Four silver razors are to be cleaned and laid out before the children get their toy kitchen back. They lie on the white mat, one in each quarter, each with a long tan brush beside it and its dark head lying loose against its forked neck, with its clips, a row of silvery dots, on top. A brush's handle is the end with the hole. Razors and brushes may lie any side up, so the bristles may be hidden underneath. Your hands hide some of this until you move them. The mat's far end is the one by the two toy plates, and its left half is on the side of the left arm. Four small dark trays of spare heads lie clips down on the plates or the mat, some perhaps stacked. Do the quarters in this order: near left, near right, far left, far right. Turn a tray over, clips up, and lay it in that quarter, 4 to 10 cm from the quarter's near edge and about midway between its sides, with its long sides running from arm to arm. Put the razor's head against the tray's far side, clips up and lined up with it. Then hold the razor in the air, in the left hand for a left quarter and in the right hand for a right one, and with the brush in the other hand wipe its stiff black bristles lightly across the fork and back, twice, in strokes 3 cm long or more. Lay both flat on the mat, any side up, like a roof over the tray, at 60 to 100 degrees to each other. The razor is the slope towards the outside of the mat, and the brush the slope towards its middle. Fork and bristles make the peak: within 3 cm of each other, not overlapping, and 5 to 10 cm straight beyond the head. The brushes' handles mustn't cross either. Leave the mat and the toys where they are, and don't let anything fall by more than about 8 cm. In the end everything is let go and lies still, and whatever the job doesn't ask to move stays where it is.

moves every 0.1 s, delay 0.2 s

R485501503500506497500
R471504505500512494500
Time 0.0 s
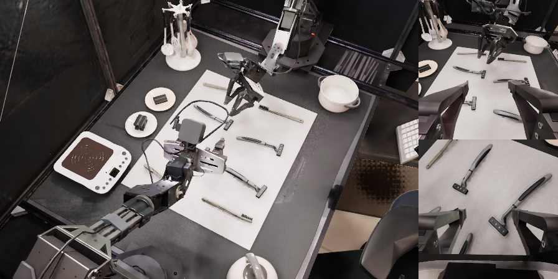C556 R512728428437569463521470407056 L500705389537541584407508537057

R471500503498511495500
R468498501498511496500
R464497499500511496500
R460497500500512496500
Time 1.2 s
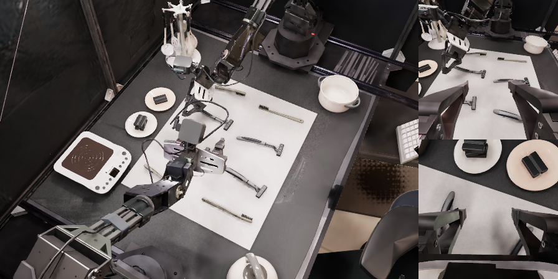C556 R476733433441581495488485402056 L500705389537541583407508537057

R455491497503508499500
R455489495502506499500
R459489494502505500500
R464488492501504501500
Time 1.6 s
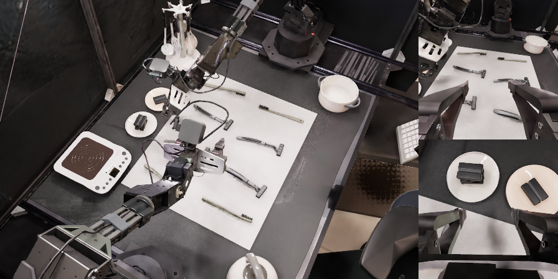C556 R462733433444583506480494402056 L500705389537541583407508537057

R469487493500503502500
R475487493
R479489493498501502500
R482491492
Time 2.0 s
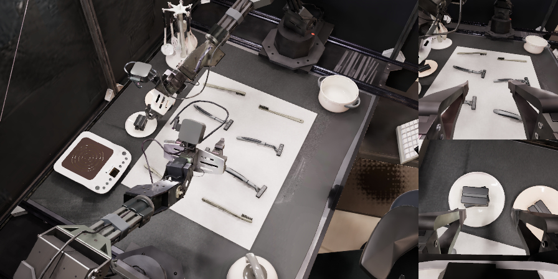C556 R453734431446583511477498403056 L500705389537541583407508537057

R485491492498500503500
R487490492498500503500
R487490493498499503500
R487489492498499503500
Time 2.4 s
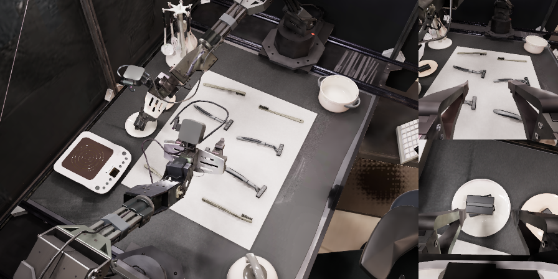C556 R450736430447584512476499403056 L500705389537541583407508537057

R486489493498499503500
R488488495498500503500
R490486496497500503500
R493485496497500503500
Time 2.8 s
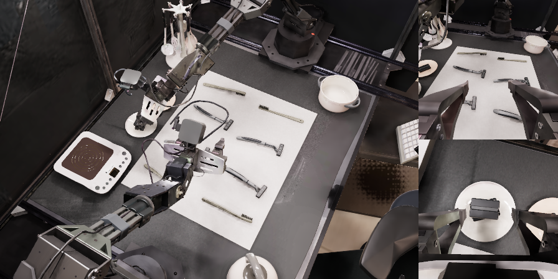C556 R448737429446584512478500402056 L500705389537541583407508537057

R492484496497500503500
R493485496497501503500
R493485496497500503500
R495488497498500503500
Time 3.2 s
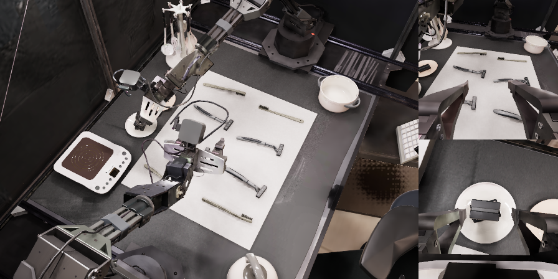C556 R447737428446583512478500402056 L500705389537541583407508537057

R496490498498500502500
R497491499
R498492499
R499494500
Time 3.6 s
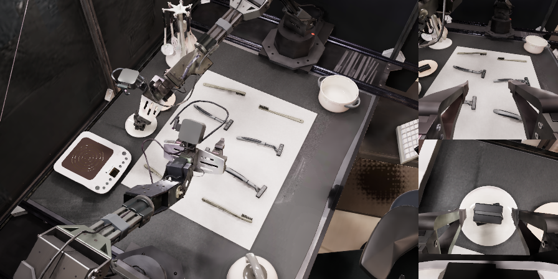C556 R446736428445583511478499402056 L500705389537541583407508537057

R499495499
R500498500
hold
hold
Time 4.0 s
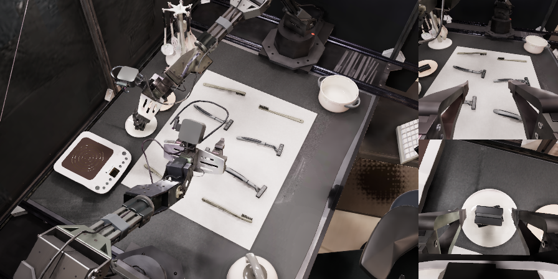C556 R446734428445583511478498402056 L500705389537541583407508537057

R499503500
R499507500500501500500
R499511501501501499500
R499514501
R500519502503500498500
R501520502503500498500
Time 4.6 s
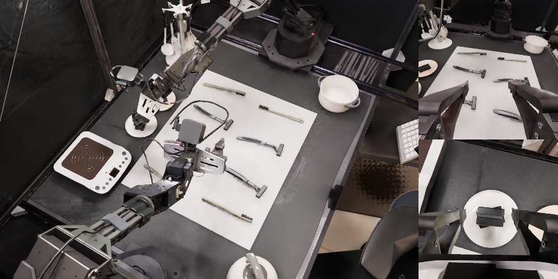C556 R445734428444582510478497403056 L500705389537541583407508537057

R501519501503500498500
R501519501503500498500
R502520501503500497500
R502517502502500498500
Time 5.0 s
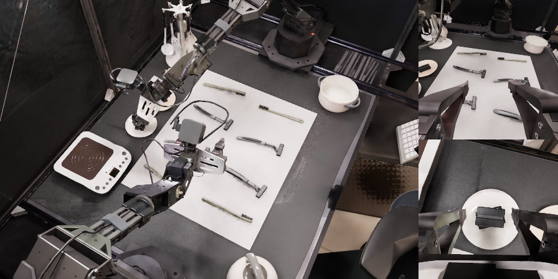C556 R445737428445583511478498403056 L500705389537541583407508537057

R502515502
R502514502
R503514503502500498500
R503513503502500498500
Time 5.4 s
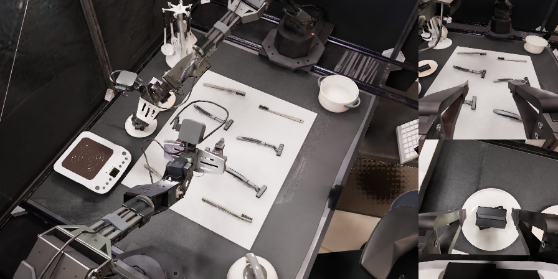C556 R445737427445583511478498402056 L500705389537541583407508537057

R503511502
R503508502
R502506502
R501503502
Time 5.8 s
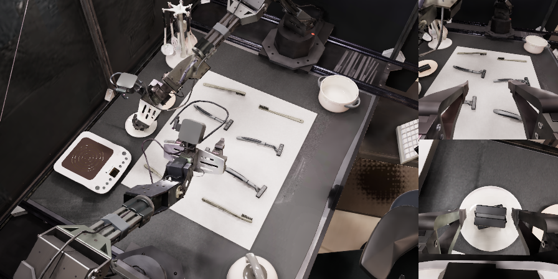C556 R445740428446583512478499402056 L500705389537541583407508537057

R500502501
hold
hold
hold
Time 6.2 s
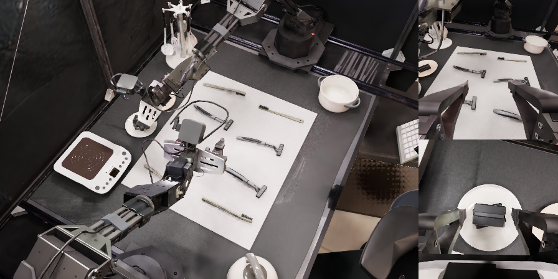C556 R445741428446583512478500402056 L500705389537541583407508537057

R500501501500501500460
R500502500500501499460
R501500499500500500460
R499499499500500500460
R500500498500500500460
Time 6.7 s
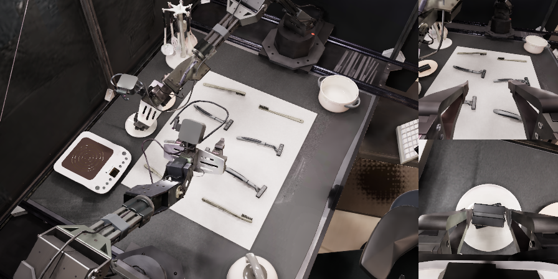C556 R445741428446583513477500403041 L500705389537541583407508537057

R500499499500500500460
R500490497498499501490 L501499504504505500500
R501480496497499502490 L503497507507510499500
R504473494491500502490 L501507510504511493494
R507465491485500502490 L501517511498511487494
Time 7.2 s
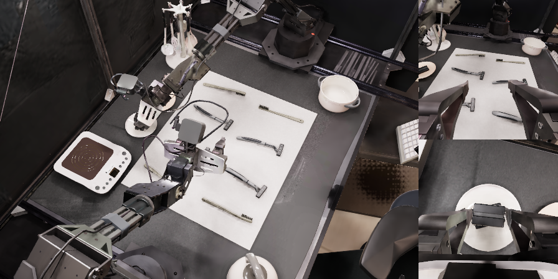C556 R445741428447584512477500403041 L500704390541537584409510540057

R511465491481501501490 L501522511494510483493
R513468494479503500490 L501522511493509482495
R515471496478504499490 L500518514494507481494
R515471496477505499490 L498515517494506480500
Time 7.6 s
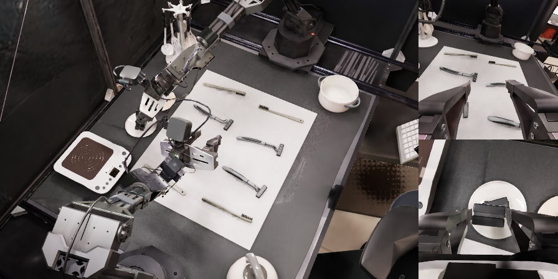C556 R449733425447585497476482405041 L500712395555532577417530547049

R516472496478506499490 L496515518494505479500
R516473496478506499490 L495515519493504479500
R517473496478506499490 L496517520492503480500
R517473496478506499490 L496521520491503481500
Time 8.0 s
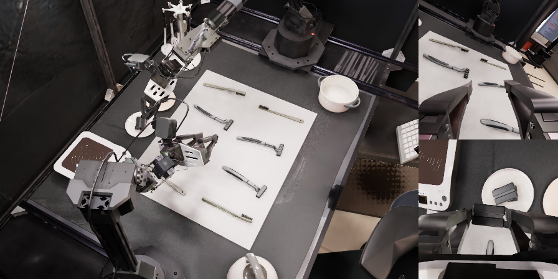C556 R455725423448583479469459414041 L499719400567524570431556547045

R517475497478507499490 L501520520494503487500
R517478496478508499490 L504517521496502493500
R519484496478509498490 L505508514499502497500
R520488497478510497490 L503500508
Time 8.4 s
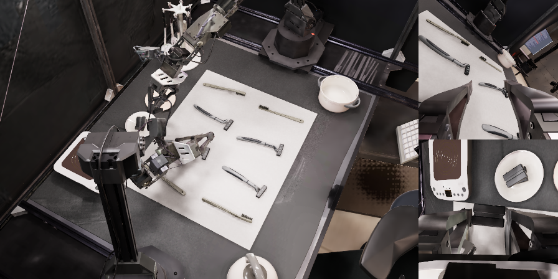C556 R461719422448577463461440430041 L498728407573519566444572541045

R521491497479510497490 L502496503
R522492496479510497490 L502495502
R522493496480510497490 L502495503
R525494494481510497490 L502496502
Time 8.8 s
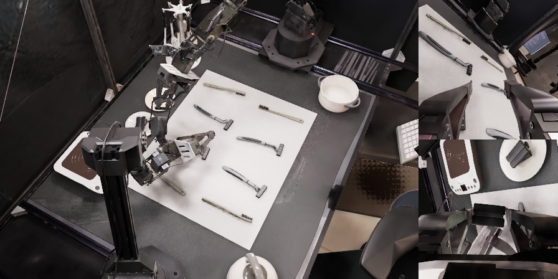C556 R467716421445568452450427454041 L499729408574518565445573542045

R526495494481510497490 L501496502
R527496493482510497490 L501496501
R527497494483510497490 L501496501
R526497495484510498490 L501497501
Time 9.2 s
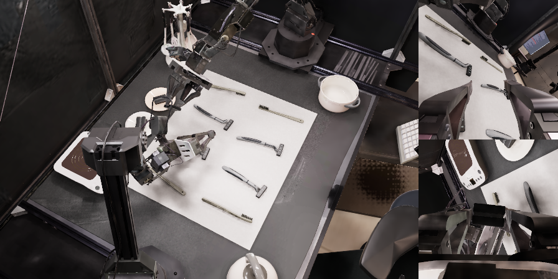C556 R474715420440558445442421480041 L499729408574518565445572542045

R525497496485511498490 L500497501
R525498496486511498490 L500498500
R525499497487510498490
R525498497488510499490
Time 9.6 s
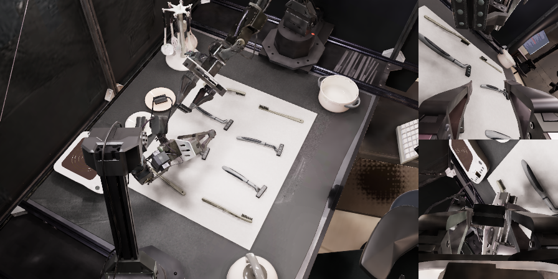C556 R482713419434549444438421504040 L499728408574518565445572543045

R526503498489512499490
R528509499490513498490
R532517499491514498490
R535526501493516498490
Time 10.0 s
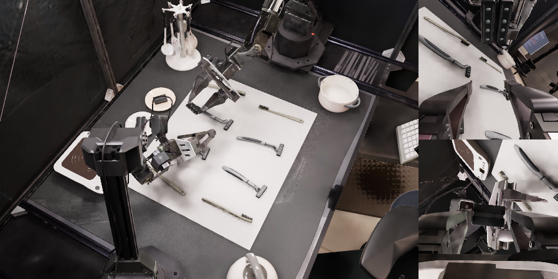C556 R490712418426541447439425525040 L499728408574517565445572543045

R527523501496512499490
R524522500499509500490
R519522500500509500490
R520522498500508500490
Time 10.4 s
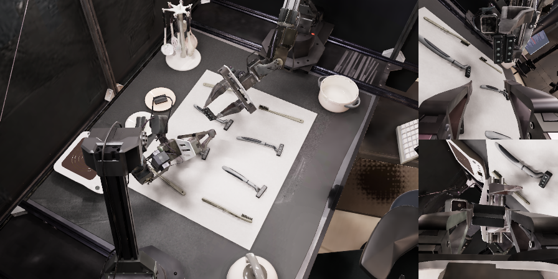C556 R499718417419538456444428541040 L499728408574517565445572543045

R518517496500506500490
R512511496500504501490
R507510495
R503509494
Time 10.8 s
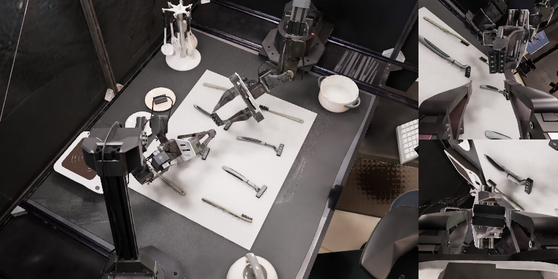C556 R504724416416538462447429547040 L499728408574517565445572543045

R503510494501501500490
R503509493
R503509493
R503508493501500500490
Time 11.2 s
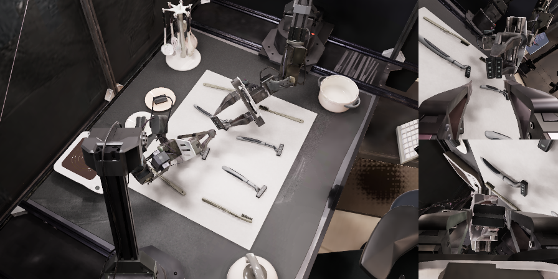C556 R504726415415538464448429548040 L499728408574517565445572543045

R503507494
R504505495
R504503497
R503502498
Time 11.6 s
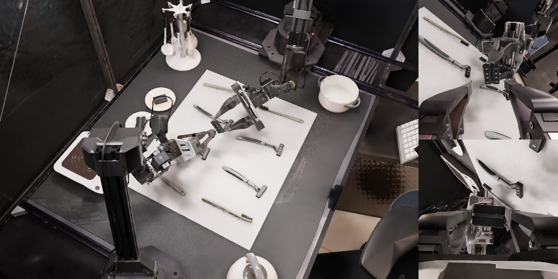C556 R504728414415539465448429548040 L499728408574517565445572543045

R503501498
R503501498
R503501498
R501500499
R501501500
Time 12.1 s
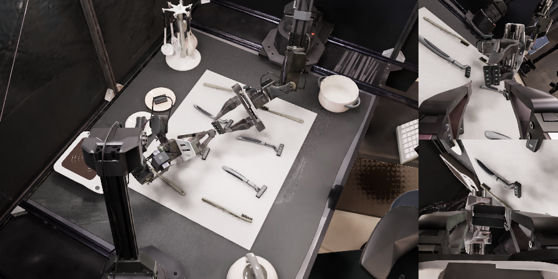C556 R505729413415538465448429548040 L499728408574517565445572543045

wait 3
L504499501
L509499500501502500500
L512500503501503500500
L512501505502503500500
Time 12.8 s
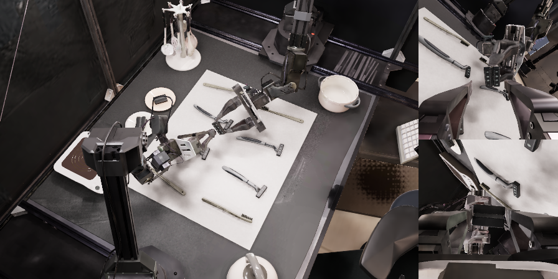C556 R505729413415538465448429547040 L500728408574517565446572543045

L510503507501503500500
L506503506
L505504506500502500500
L506504507
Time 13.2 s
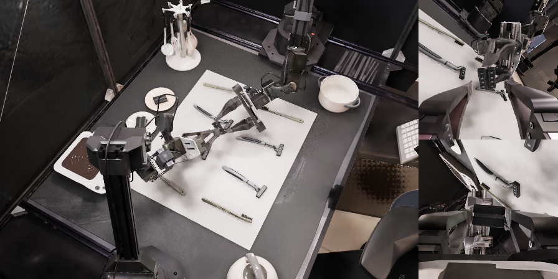C556 R505729413415538465448429547040 L503727410576516563447571546045

L507504509501501500500
L506505507
L503505505
L501503504
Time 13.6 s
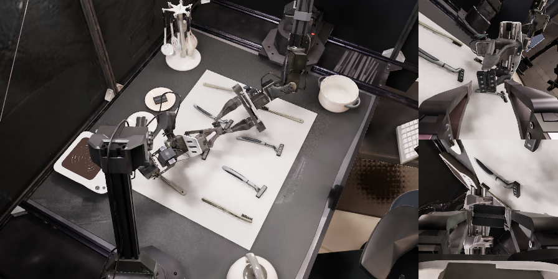C556 R505729413415538465448429547040 L505728411577515562448570548045

L501503503
L501502503
L501502503
L501501502
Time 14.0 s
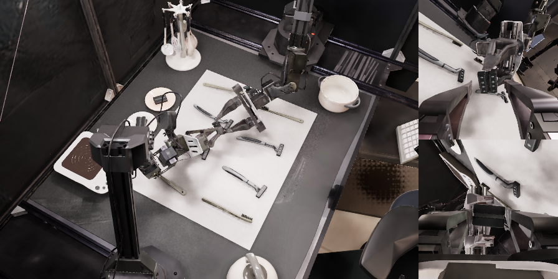C556 R505729413415538465448429547040 L505728412577515562447570548045

hold
hold
hold
hold
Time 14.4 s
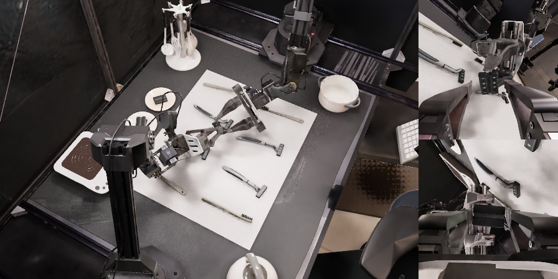C556 R505729413415538465448429547040 L506729412577515562448570548045

L500500500500501500460
L501501500500501500460
L500501500499500500469
L499501501499500500475
L499501500499500500475
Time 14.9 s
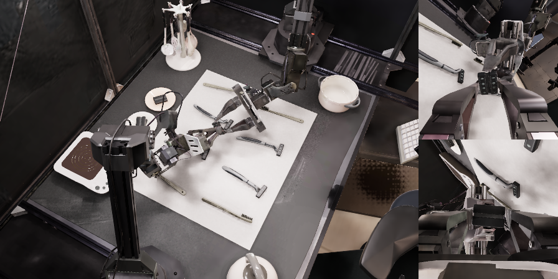C556 R505729413415539465448429547040 L506729412577515561448570549026

L499500500500500500475
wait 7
R500500500500500500516
R500499499500500500516
R500499499500500500513
hold
hold
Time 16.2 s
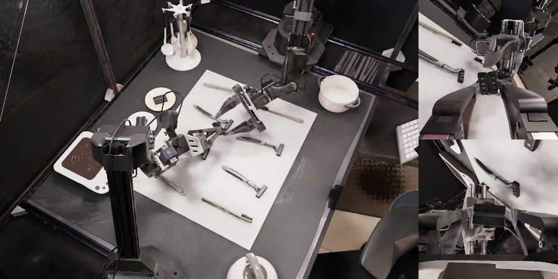C556 R505729413415538464448428547054 L506729412578515561448570549026

hold
hold
R508495503499498500500 L492502496497496502490
R516491505499496500500 L485504491494493503490
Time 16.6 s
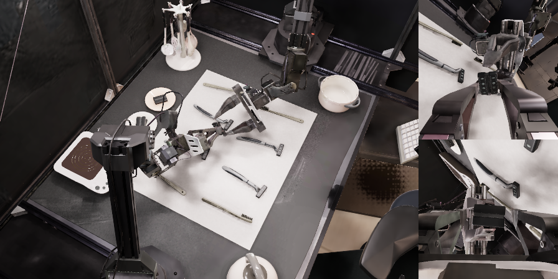C556 R505729413415539465448428547055 L506729412578515561448570549026

R522489510500495500500 L488503484494492511490
R524489516500495500500 L494500481495493517490
R515496511501497500500 L502497478498495521490
R506503504 L508497475498497522490
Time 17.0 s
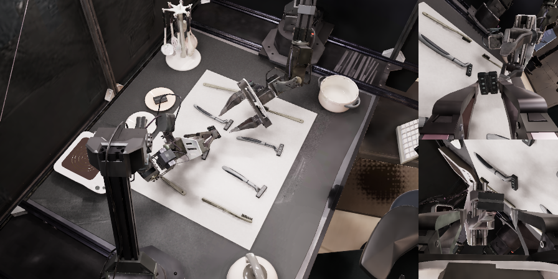C556 R511725415417538460446429545055 L501730409569528566436567539026

R501507502 L509497475498498522490
R500506503 L508497475498499522490
R500506503 L508499474497500521490
R500506503 L507502474496500521490
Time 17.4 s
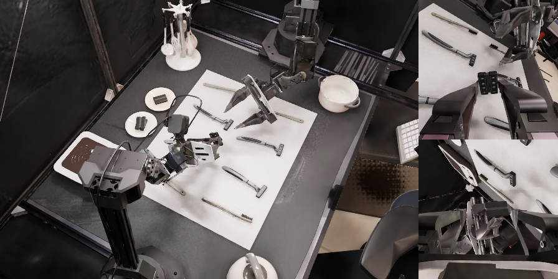C556 R513724416417537459446429545055 L505728401557546568420547536026

R500506503 L509503475495501520490
R500506503 L510504476493501519490
R500505503 L509505475492502519490
R500503502 L510502477491503518490
